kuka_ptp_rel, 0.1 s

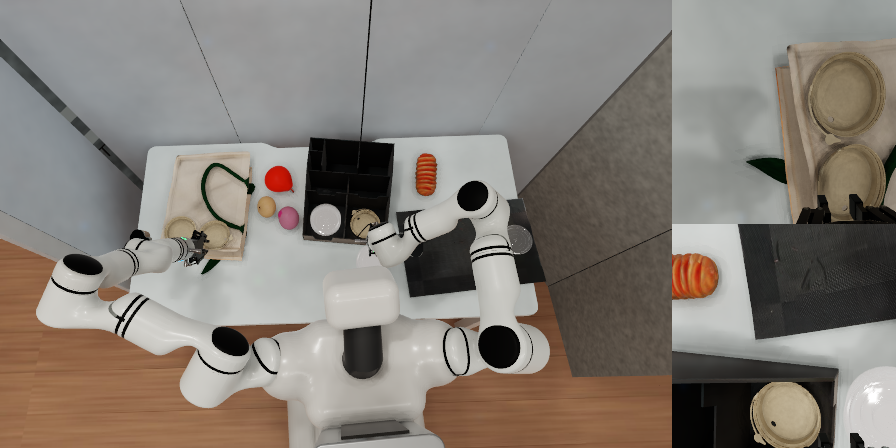R joints 89 93 6 95 61 -58 25, 333 -64 102, 31 3 -95, -95 8 -31, 22. L joints -44 -39 2 -95 -107 9 84, 332 404 120, 34 -7 -94, 92 -19 34, 23. Camera -40 37 1278, 34 0 -94, -4 -100 -1

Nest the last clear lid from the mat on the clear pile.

R: PTP_REL {A1 -2.33, A2 -2.21, A3 -0.54, A4 2.12, A5 -2.06, A6 0.36, A7 -0.13}
R: GRIP(23.1)
L: GRIP(23.1)
